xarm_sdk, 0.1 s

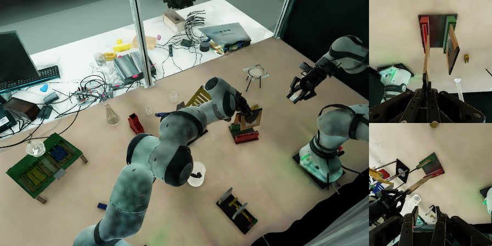R 232 -467 308, 3 67 -74, -67 -53 -51, 40. L 303 -293 227, -21 -67 -72, 96 -28 -2, 6. Camera -189 381 1154, 52 -29 -80, -49 -87 0
right.set_servo_cartesian([231.9, -467.1, 307.8, -145.5, 25.8, -34.9])
right.set_gripper_position(381)
left.set_servo_cartesian([302.9, -292.7, 227.1, -178.4, 44.2, 74.9])
left.set_gripper_position(53)

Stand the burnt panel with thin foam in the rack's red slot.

right.set_servo_cartesian([232.5, -502.9, 301.4, -152.4, 18.6, -40.8])
right.set_gripper_position(383)
left.set_servo_cartesian([312.8, -294.4, 225.1, -179.8, 43.6, 73.9])
left.set_gripper_position(0)
